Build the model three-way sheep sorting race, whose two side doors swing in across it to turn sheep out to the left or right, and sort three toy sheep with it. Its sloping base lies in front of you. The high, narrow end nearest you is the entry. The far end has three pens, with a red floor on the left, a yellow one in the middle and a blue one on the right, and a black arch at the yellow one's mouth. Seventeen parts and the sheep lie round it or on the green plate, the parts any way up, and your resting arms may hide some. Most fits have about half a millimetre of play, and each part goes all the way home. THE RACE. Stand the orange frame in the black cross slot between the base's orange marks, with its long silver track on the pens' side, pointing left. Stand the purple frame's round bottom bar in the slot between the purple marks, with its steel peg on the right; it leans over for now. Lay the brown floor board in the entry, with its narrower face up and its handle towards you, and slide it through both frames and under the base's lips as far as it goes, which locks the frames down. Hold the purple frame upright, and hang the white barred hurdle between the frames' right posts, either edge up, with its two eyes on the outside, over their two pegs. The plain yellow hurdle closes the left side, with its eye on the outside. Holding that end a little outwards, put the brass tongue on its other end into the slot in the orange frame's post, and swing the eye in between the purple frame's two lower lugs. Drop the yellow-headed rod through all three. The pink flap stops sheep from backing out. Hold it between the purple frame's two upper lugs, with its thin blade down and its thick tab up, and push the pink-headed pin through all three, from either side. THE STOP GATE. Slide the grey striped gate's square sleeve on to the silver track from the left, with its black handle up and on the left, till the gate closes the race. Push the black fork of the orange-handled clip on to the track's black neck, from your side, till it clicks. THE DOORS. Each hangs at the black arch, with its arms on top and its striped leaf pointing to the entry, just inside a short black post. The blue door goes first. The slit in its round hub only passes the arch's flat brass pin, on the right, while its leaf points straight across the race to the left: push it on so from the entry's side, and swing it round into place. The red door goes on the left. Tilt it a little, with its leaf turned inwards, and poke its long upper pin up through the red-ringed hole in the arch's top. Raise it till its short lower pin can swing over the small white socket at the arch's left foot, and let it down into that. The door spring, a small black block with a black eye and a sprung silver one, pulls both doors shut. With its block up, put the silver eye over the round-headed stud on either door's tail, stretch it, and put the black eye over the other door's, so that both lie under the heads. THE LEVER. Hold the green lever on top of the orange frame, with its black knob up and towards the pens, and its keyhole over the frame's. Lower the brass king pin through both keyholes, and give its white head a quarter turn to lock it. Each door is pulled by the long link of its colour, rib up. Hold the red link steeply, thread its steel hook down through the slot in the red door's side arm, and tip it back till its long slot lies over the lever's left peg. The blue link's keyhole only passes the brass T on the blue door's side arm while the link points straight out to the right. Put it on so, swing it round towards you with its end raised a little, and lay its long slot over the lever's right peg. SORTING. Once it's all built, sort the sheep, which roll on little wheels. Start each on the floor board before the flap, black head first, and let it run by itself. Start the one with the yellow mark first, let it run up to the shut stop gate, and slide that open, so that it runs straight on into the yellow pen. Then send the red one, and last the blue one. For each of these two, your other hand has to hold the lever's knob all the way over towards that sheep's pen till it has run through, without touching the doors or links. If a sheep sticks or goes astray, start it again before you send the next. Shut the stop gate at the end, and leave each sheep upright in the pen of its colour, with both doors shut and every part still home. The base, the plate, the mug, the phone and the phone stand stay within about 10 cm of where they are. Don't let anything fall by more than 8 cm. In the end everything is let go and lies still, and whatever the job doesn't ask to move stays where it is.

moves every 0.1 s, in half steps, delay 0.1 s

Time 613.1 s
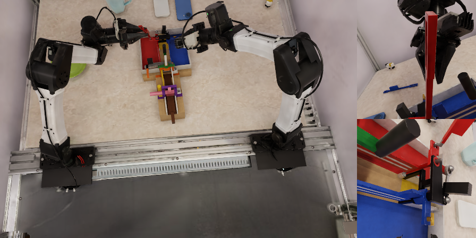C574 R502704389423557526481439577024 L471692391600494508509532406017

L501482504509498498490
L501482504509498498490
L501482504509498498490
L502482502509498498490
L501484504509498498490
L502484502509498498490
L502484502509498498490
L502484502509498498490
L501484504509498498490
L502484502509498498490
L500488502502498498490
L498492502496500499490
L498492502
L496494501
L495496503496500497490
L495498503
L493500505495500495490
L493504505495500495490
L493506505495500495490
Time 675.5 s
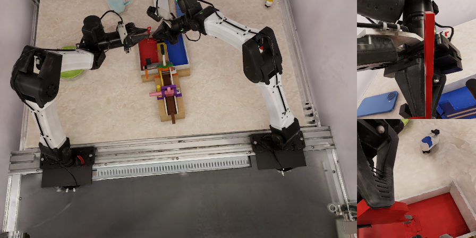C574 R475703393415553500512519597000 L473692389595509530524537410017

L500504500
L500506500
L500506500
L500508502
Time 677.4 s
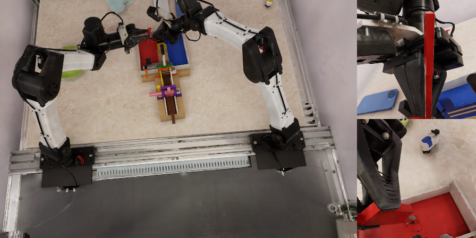C574 R475703393415553500512519597000 L473694390595509531525537411017

hold
hold
L500498500504502501490
L500498498506502501490
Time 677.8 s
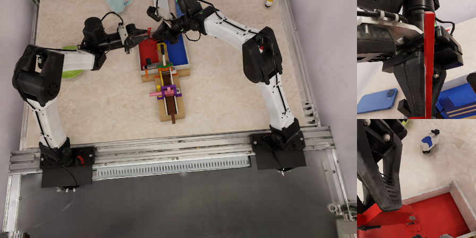C574 R475703393415553500512519597000 L473694390595509531525537410017

L500498498508502501490
L503500496508504501490
L503500496508504501490
L503500496510504502490
L503500496510504502490
L501498496512504502490
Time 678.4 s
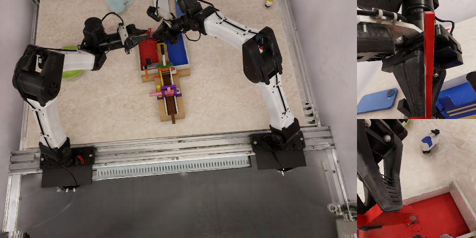C574 R475703393415553500512519597000 L473695390595509531525538411017

L503500494514504503490
L503500492514504503490
L503500492514502503490
L501500494514502503490
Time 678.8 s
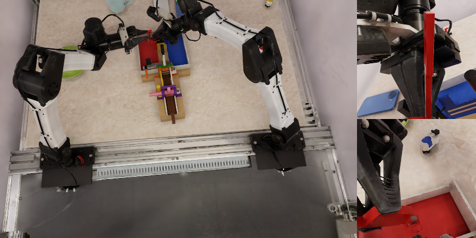C574 R475703393415553500512519597000 L473695389595509530523543413017

L501502494514500503490
L501502494515500505490
L503504492519500506490
L503504492521502508490
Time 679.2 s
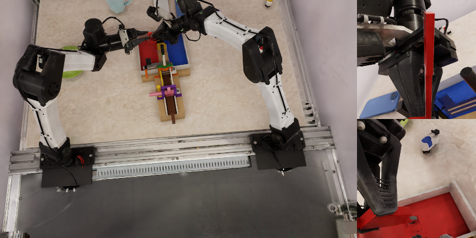C574 R475703393415553500512519597000 L473695389595509529522548415017

L504502491523502508490
L504502491523502508490
L504502491525500509490
L504502491525500509490
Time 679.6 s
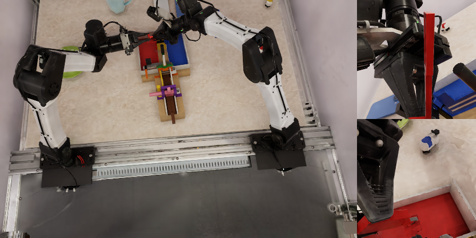C574 R475703393415553500512519597000 L473696388595509529519555419017

L504502489527500509490
L504502489526500511490
L505502487526500511490
L505502487524500511490
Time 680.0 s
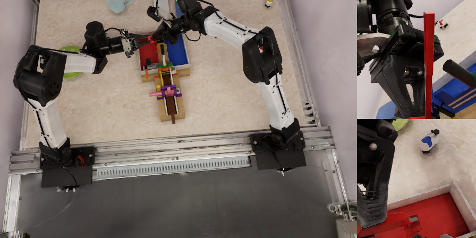C574 R475703393415553500512519597000 L474697386596509528515567427017

L506504489526498513490
L506506489528498513490
L507508485530498516490
L507510483529498518490
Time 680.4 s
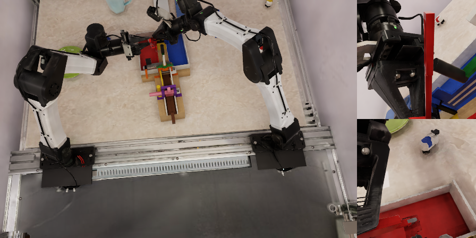C574 R475703393415553500512519597000 L474698385596509527511575435017

L506506487522498514490
L506504491514498511490
L505502493508498510490
L505502493504498509490
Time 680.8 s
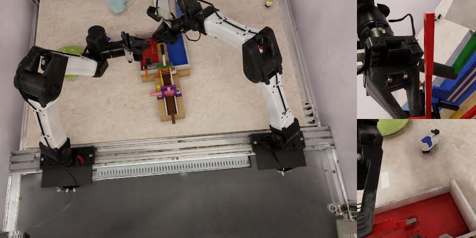C574 R475703393415553500512519597000 L474700383596510528507583445017

L505504493506498511490
L505504493508498512490
L505506495514498515490
L505508495519496518490
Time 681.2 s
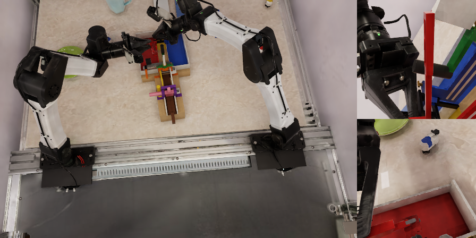C574 R475703393415553500512519597000 L474700383596512527503587450017

L506508491519496518490
L506508487519496518490
L507508485515496517490
L508506481514498515490
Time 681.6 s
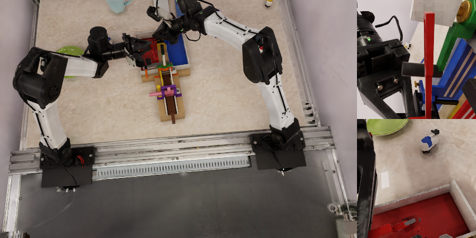C574 R475703393415553500512519597000 L475702382595515529497592460017

L508506481510498514490
L505502483508500512490
L505498485506500511490
L505496485502502509490
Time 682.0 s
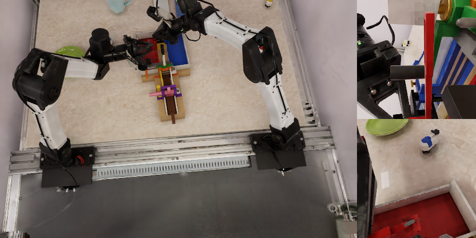C574 R475703393415553500512519597000 L475703381594518531494594466017

L505496487499500506490
L505494487
L503494486
L505494487
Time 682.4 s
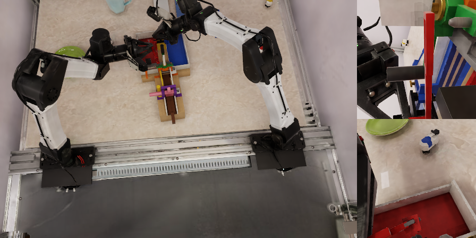C574 R475703393415553500512519597000 L475703381593519531492594468017

L502494488
L501496492
L501496494
L501496496
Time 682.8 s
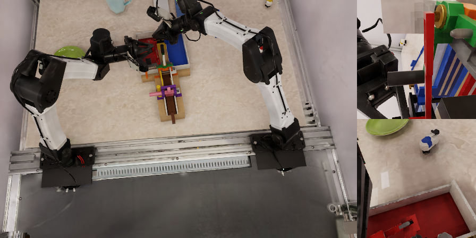C574 R475703393415553500512519597000 L476703380593521531491594466017

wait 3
L498498500500504498490
hold
L496498499
L496498499502506498490
L496500499502506498490
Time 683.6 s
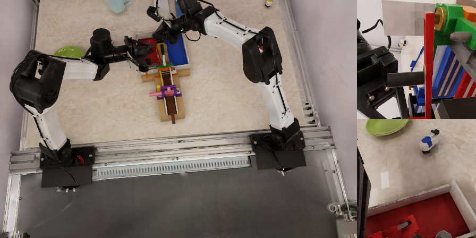C574 R475703393415553500512519597000 L476703380593521531490594466017

L498500500502506498490
L498500500504506499490
L497502504504506499490
L497502504506506499490
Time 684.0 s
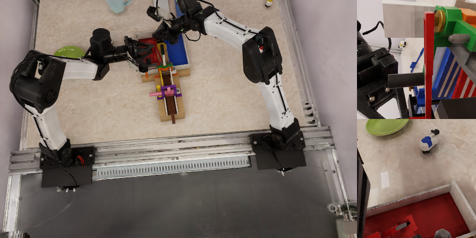C574 R475703393415553500512519597000 L476703379593521530490594466017

L497502504508506499490
L497504504508504499490
L499504504508504501490
L497504506508504501490
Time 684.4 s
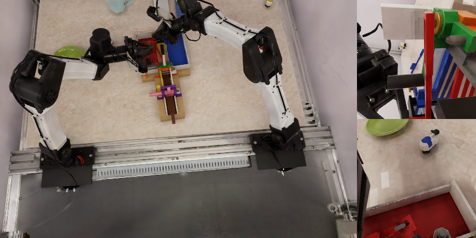C574 R475703393415553500512519597000 L476703379593521529490594467017

L497504506506502499490
L497504506
L499502506
L499504506
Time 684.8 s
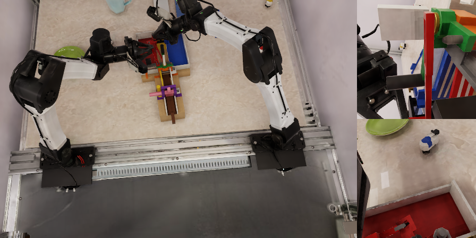C574 R475703393415553500512519597000 L476703379594521529489594468017

L499504506
L499502506
L499502506
L499502506
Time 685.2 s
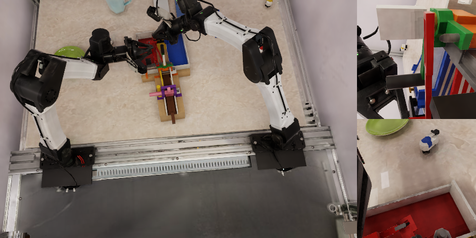C574 R475703393415553500512519597000 L476703379594519528489595470017

L501502504
L501502504
hold
hold
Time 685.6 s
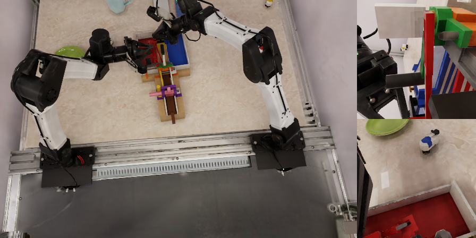C574 R475703393415553500512519597000 L476703379594519528490595470017

hold
hold
hold
hold
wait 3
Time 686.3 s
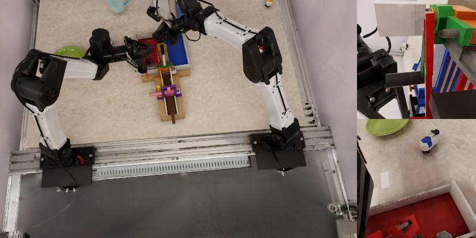C574 R475703393415553500512519597000 L476703379594519528490595470017

hold
hold
hold
hold
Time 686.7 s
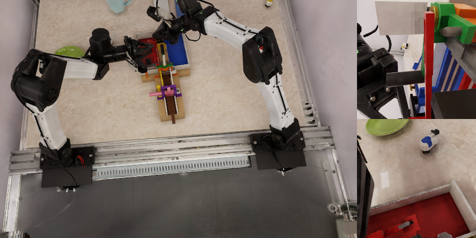C574 R475703393415553500512519597000 L476703380594519529490595471017

L498502500502502502490
hold
L498504500504502503490
L498504498
L499502496504502501490
L499502496504502501490
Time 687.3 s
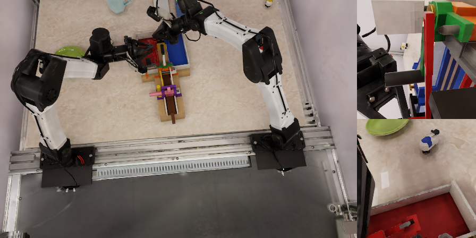C574 R475703393415553500512519597000 L476703380594520529489595472017

L499502496
L499502496504502501490
L499502496
L501502496504500499490
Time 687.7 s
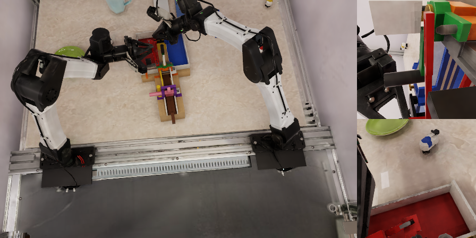C574 R475703393415553500512519597000 L476703380594520529488595473017

L500502498506500499490
L500500498506500499490
L500502498506500499490
L501504496506500499490
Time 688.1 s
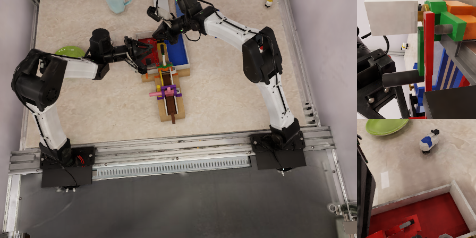C574 R475703393415553500512519597000 L476704380594519529488596474017

L501504496506500499490
L500504498506500501490
L500504498
hold
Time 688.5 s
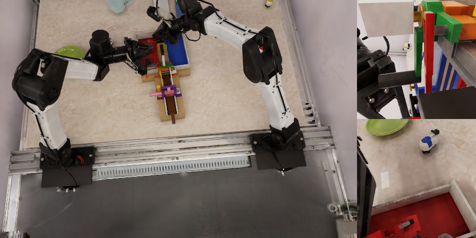C574 R475703393415553500512519597000 L475704380594518529489597477017

hold
hold
hold
hold
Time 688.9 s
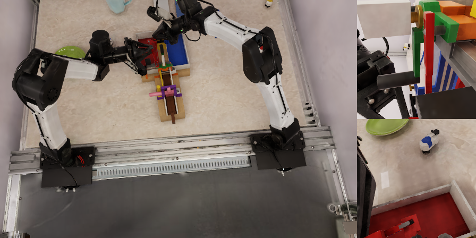C574 R475703393415553500512519597000 L475704379594518529488597478017

hold
L502500500
L502500500498500500522
L502500500498500500522
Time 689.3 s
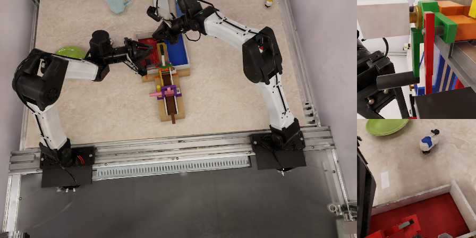C574 R475703393415553500512519597000 L475704379594518529488597479018

L500500502498500500518
hold
hold
hold
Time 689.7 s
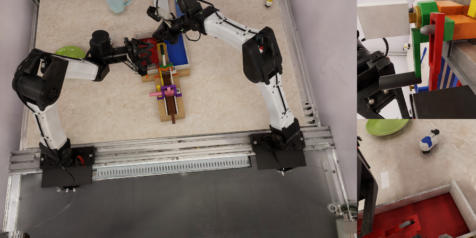C574 R475703393415553500512519597000 L475704379594518529488597479037

hold
L500498500
hold
L498496500
L496496501
R500498500 L494494499
R500496500 L494494497
R500494500 L492492497
R500492500 L491492494
R500488500 L487490494
R502484502 L483488493
R506482501500500498500 L479484492496500501500
R508480499 L477478490
R523460506499506496500 L465442492
R538442517499512494500 L453408491504502499500
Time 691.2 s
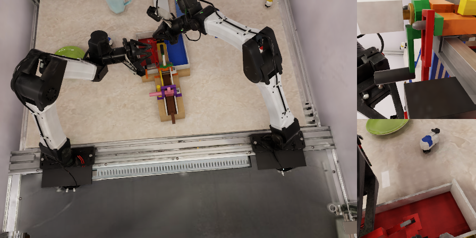C574 R475703393416554500512519597000 L473705379594520529487596475037

R555432531498526487500 L459416492506502499500
R567422543499538484500 L471440491506502499500
R569418553501548484540 L490478488
R569414557503554484540 L498502487496504501500
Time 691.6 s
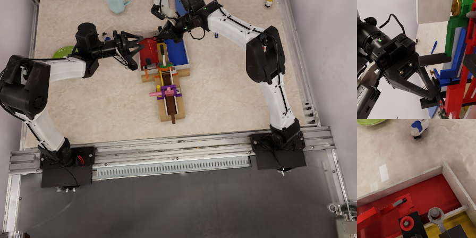C574 R482704395422563504524524594004 L468693380594517531489597479037

R566408559506556489531 L498502489
R564406559510558492500 L498500489
R564400561515560495500 L498500491
R564398561517560497500 L497498493
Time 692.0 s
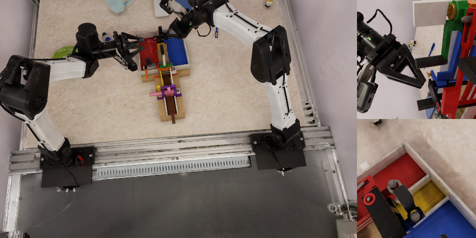C574 R493703401436574520552522583040 L468695378594518529488597477037

R568408559518562499500 L498492498
R572418560518562499500 L498490500
R577430557520562500500 L498490502
R574432560522564502500 L498490502
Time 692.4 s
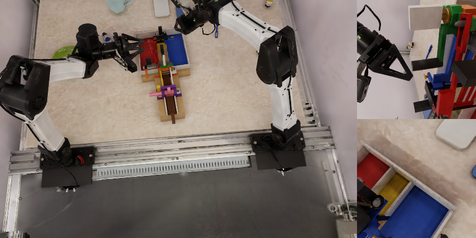C574 R501702405449579533570516569040 L468695378594519529488596477037

R577436559526564505500 L498494502
R574436562531564508500
R574440562535564508500
R576444563539564509500
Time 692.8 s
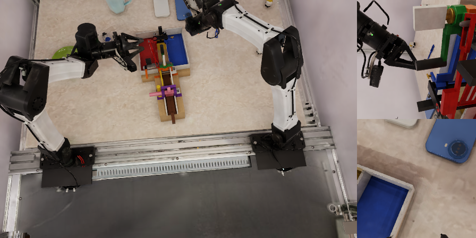C574 R514707407467584543587509548040 L468694378594518529488597477037

R575446558541564510500
R577448555543562510500
R555432553542550514500
R550432548542544514500
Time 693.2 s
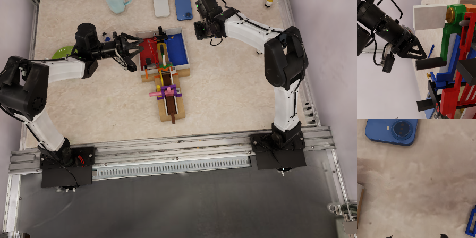C574 R527716408488584554597499523040 L468694378594518529488597477037

R545430545542540516500
R546434537538536513500
R532428538536528515500
R527424542536526515500
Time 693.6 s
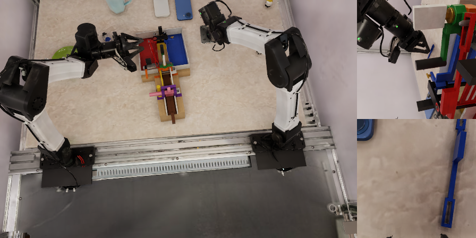C574 R534719407497582558599496511040 L468694378594518529488597477037

R521422539538524515500
R522422537536524515500
R520424534536522515500
R515422537534520514500
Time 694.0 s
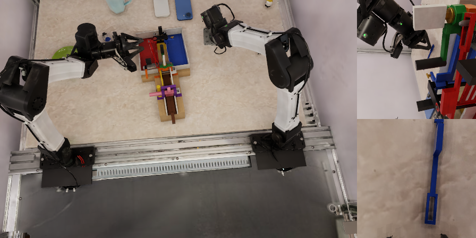C574 R538721407503580560600494503040 L468694378594518529488597477037

R515422537534518514500
R514422537534518514500
R515424537534518514500
R512424537532516514500
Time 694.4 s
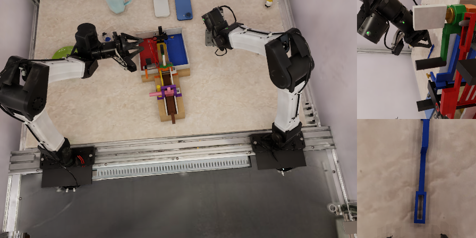C574 R541722406507579561600493497040 L468694378594518529488597477037

R507420538532514514500
R503418539532512514500
R499418538530510514500
R497418538530508514500
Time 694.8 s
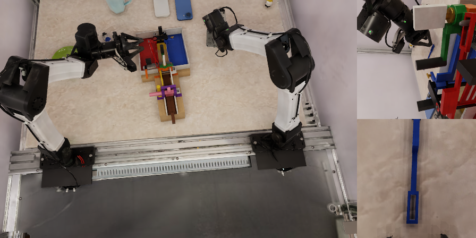C574 R542723406509578562600493495040 L468694378594518529488597478037

R497420538530508516500
R497418538530508516500
R496424534528506513500
R497442528521506510500
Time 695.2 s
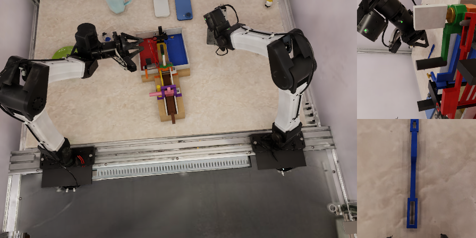C574 R542718408508575566600496493040 L468694378594518529488597478037

R495472517513502506500
R497498508
R498508502
R498512500
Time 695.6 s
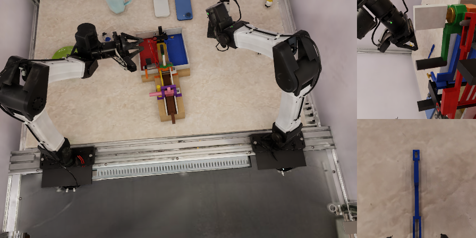C574 R542711412506568573600501491040 L468694378594518529488597478037

R501514496
R501514496
R501514496
R501512496
R498512498
R498512498
R498510498
R499520526
R498530555494498499500
R497528560
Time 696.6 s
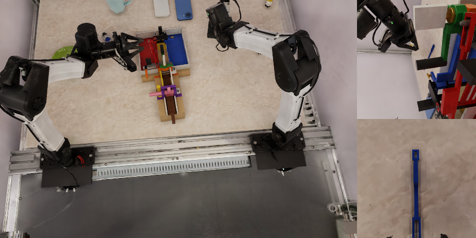C574 R542713412507569572600500490040 L468694378594518529488597478037

R494514574
R493500572504496503500
R488498575504494503500
R491508572504494503500
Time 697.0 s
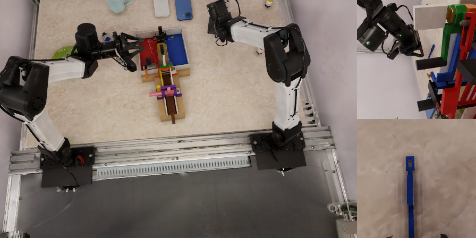C574 R544720424508571570599500488040 L468694378594518529488597478037

R493512558502494500500
R493510548502494500500
R487498536504494503500
R485492536506494503500
